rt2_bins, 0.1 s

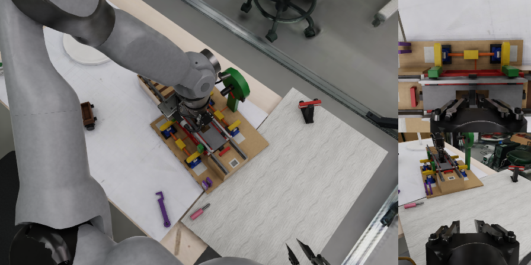R 291 -93 116, 41 71 -57, 86 -50 0, 27. L 406 295 68, 7 -1 -100, 19 98 1, 12. Camera 91 35 1016, 29 24 -93, 64 -77 0

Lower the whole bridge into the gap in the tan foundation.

0 128 128 128 128 128 128 178 128 128 128 127 126 128 255
